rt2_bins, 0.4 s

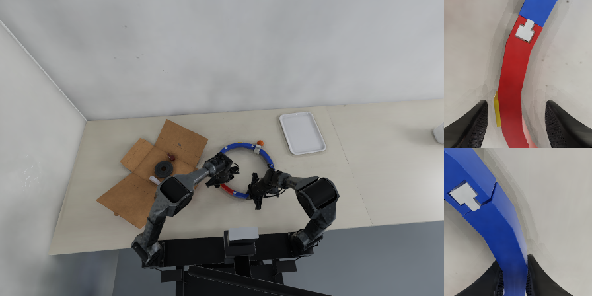R 215 -124 27, 0 34 -94, -100 4 1, 18. L 288 -1 37, -1 0 -100, 46 -89 -1, 50. Camera -99 27 1070, 49 -3 -87, -7 -100 0

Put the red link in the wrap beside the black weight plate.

0 128 128 129 128 128 130 255 127 128 127 129 129 126 235
